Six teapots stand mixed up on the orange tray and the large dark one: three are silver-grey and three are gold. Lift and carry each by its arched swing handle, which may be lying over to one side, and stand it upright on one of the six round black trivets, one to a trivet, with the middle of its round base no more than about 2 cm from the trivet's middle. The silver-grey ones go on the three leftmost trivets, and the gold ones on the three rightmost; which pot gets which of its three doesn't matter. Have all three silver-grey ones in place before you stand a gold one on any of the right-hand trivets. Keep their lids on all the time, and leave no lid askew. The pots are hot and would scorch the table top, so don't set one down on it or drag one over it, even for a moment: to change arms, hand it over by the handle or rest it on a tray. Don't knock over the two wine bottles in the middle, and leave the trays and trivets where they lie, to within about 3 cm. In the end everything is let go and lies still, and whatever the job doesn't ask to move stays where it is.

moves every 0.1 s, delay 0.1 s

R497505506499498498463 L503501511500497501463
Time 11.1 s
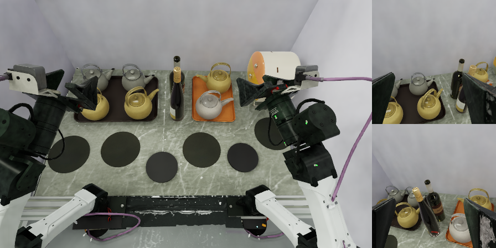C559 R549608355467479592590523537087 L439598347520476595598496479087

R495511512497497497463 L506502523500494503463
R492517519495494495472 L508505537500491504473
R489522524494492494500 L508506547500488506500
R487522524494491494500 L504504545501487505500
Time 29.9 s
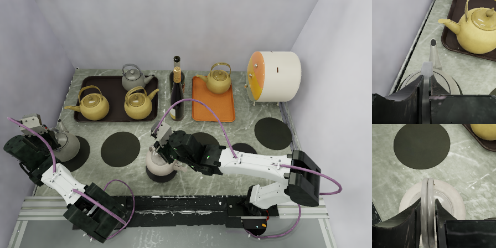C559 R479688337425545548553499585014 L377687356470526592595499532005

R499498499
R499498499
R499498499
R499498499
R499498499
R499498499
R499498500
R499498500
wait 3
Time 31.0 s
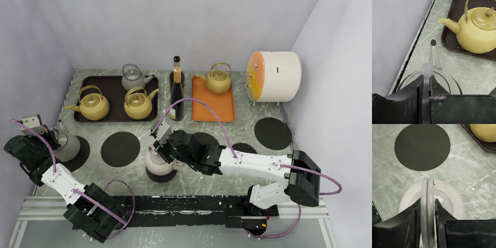C559 R478687337424544548553499585014 L377687356470527592595499532005

R501502499
R501502499
R502508499 L499506500
R503514500 L498512500
R503519500 L497517500
R503524500 L497517500
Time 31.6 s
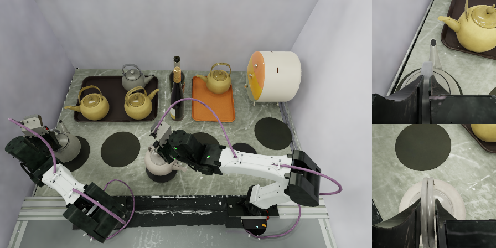C559 R478687337424544548553499585014 L377691355470528591595498532005

R504528500 L496512501
R504528500 L496506501502500503496
R503522500 L495505500
R503516500 L495505499
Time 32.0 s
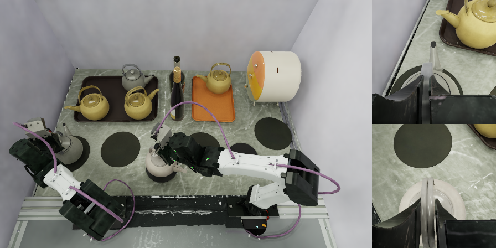C559 R479692337424545547553499585014 L377693356472526592595498530005

R502512500501500500537 L495505498499498500540
R503512500501500500537 L496505498498498500540
R504513500500500499533 L496506497498498499540
R508520498499500495500 L498510496497498497509
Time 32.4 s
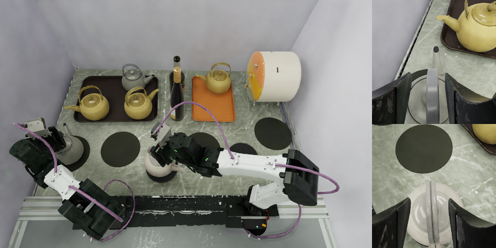C559 R477689337422539548553500585050 L377692357471523593596500530044

R510524497498500493500 L498511496497498497505
R510522498498500493500 L499510496497498497500
R507515499499500495500 L500509497497498497500
R505509499499500496500 L501507497497499498500
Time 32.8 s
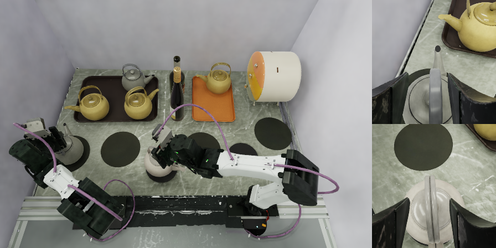C559 R478693337423542548553500585050 L376693356470524592595500531049

R504494500500500497500 L502497498498499498500
R504480501 L503485500
R508458507503500497500 L505468506499502499500
R509433513506500499500 L506449513500504501500
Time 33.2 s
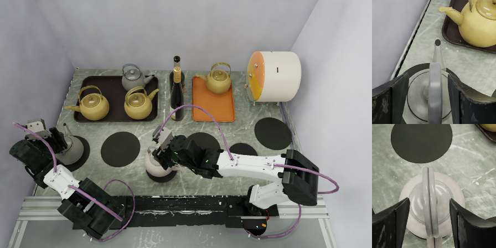C559 R480695336426548547552498585050 L376693355470529591595497532049

R517419524512500500500 L513442525501508502500
R529421533515501497500 L522448533500512500500
R536444535516501493500 L526465536498513498500
R536462533516500490500 L524478535497512496500
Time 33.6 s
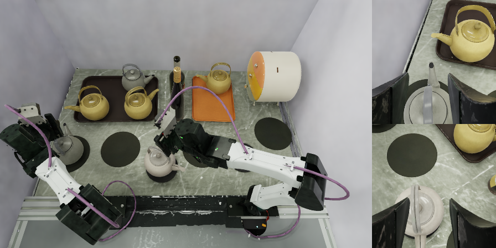C559 R486672346427541555555489583050 L380676364479526594598501522049

R533472530515499490500 L522484533497510497500
R524478521512498492500 L517487524498507498500
R523474523514499494500 L517484526499508499500
R524471526516499494500 L518484529500509499500
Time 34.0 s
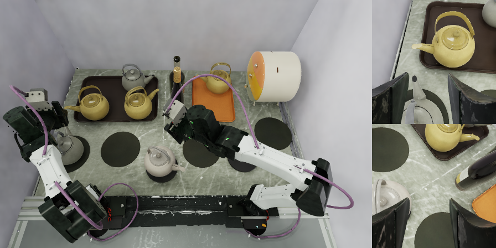C559 R495670354432543559554474580050 L386675372488531594599499512049

R529469531518499494500 L521483535500511499500
R524471526515499496500 L518485529501509500500
R523473525515499495500 L518486529501509500500
R523475526516499494500 L519486530502510500500
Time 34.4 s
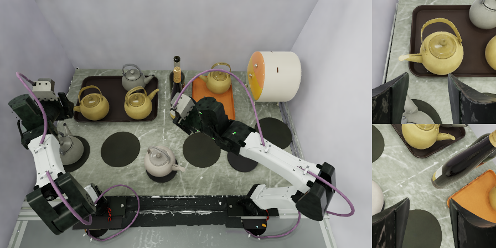C559 R503667363436541566553461575050 L391674381498533594600498503049

R527476532518499493500 L523485537501512500500
R522476527515499495500 L519486530502510500500
R521477527516499495500 L520485531503510501500
R521479527517498494500 L521485531503511501500
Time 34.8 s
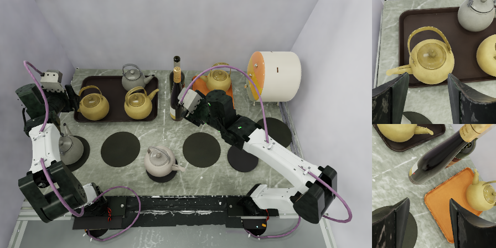C559 R512665371441539571550449570050 L396674389507536593600497494049

R525479533518499493500 L525483538503514502500
R521482527515500494500 L521483532503512502500
R520487527515500493500 L522485530503513501500
R519491529515499492500 L525486530503514501500
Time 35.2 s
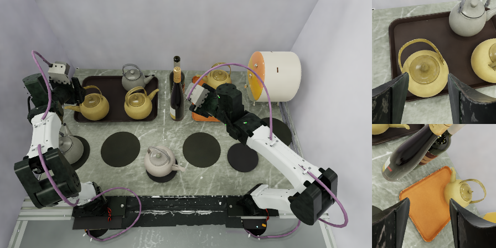C559 R520662380445534577547437562050 L400674399515537592599497485049

R524494535515500490500 L529486536503516500500
R520495530513501492500 L527488529503514500500
R517496530513500491500 L527490528502514500500
R517497531514500491500 L527489528502515500500
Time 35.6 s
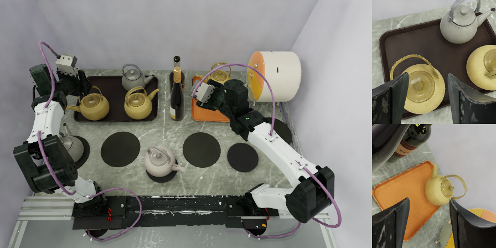C559 R528663388451531581542427554050 L405674407524537590597497475049

R523498537515501490500 L530487535503517500500
R521498532512501492500 L528489528503515500500
R519499532513501491500 L529493526502515499500
R517499532514501491500 L530493526502516499500
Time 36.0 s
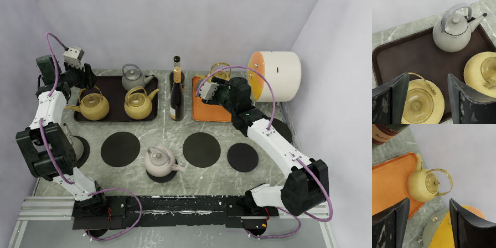C559 R535665397456529585536419547050 L410674417534537586593498465049

R520502537515502490500 L533491532503518499500
R518502531512502492500 L530493526502516499500
R517502532512502491500 L532496523502516499500
R516501533513502491500 L532496523502517499500
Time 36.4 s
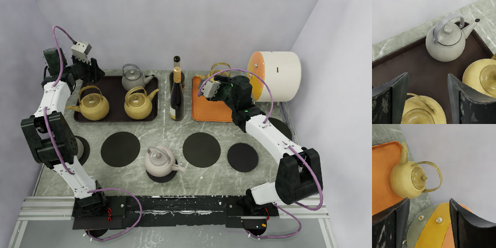C559 R542670406461527588529413539050 L415675426543537582589498454049

R519504538515503489500 L534495529503518498500
R517505532512502491500 L531496524503516498500
R516506532513503490500 L533500521502516497500
R515504533514503490500 L535500520503517497500
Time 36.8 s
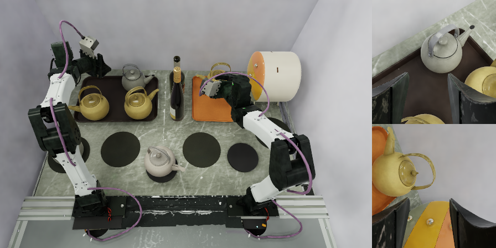C559 R547676416466524591521408532050 L421677434553536577583498444049

R515506538515504488500 L537497526504518497500
R514505532512504490500 L534497520504516497500
R513501531513505490500 L533499515503515497500
R512491530514506491500 L531499511503514496500
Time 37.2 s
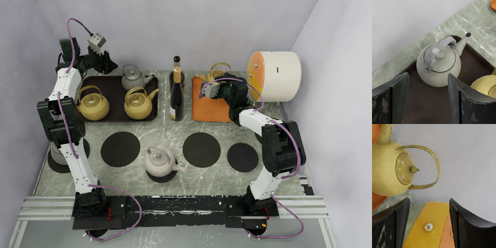C559 R550686424470524592510405528050 L427680442561534571576498435049

R511486531516506492500 L529495512504513496500
R511487530514506493500 L528495511503512496500
R511483525513505495500 L526495507503511497500
R509480522512505496500 L524494505503510497500
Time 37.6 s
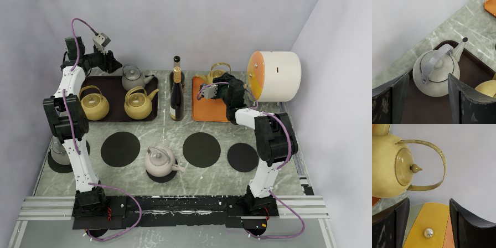C559 R552691430475521594503403523050 L431682446567531568572498430049

R508478520512504497500 L522493503502509497500
R507479518511504497500 L521493503502508497500
R507483517510504497500 L521494503502508497500
R507484516509504497500 L521495502502508497500
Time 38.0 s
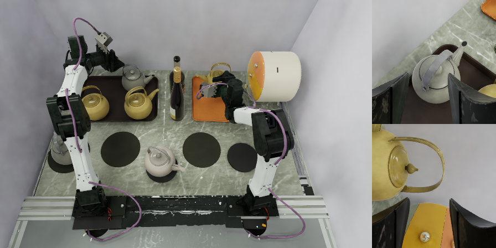C559 R553691433477518596500402518050 L433682448569530566569499428049

R507484517509504498500 L521495502502508497500
R507483516508504498500 L520494502502508497500
R506482513508503499500 L518492501502507498500
R506481511507503500500 L517491500502506498500
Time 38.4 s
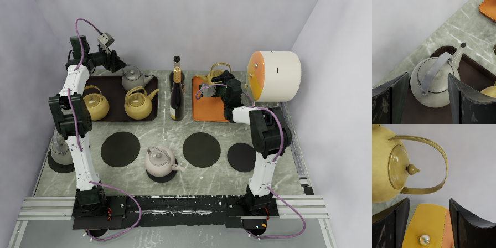C559 R553693435479517596496401517050 L434683450571529564568498426049

R506480509507502501500 L516491498501506498500
R505480509507502501500 L516491497501506498500
R505481509506502501500 L515491497501505498500
R504481509506502501500 L515492497501505498500
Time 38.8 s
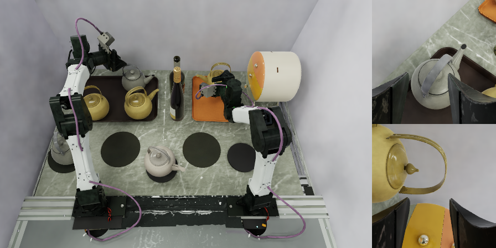C559 R553692436479516597496401515050 L435682450572528564567498426049

R504484507505502501500 L514494497501505498500
R503489504504502500500 L510495498501503498500
R502496502 L504497499
hold
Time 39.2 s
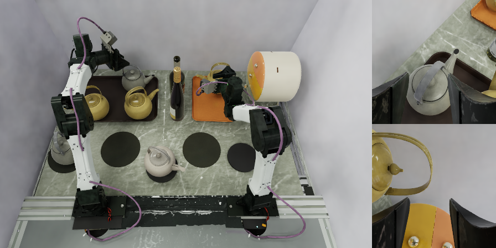C559 R554687438481510598497401510050 L439681449575527561563498423049

L497500501
L497500501
L497500501
L498500500
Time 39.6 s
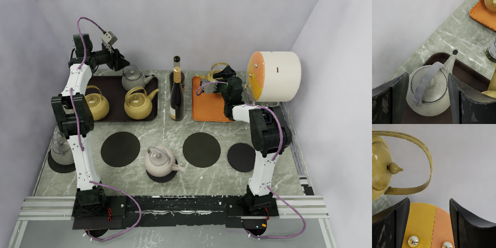C559 R555688438481511598497401510050 L439681449575526561563498423049

hold
hold
hold
hold
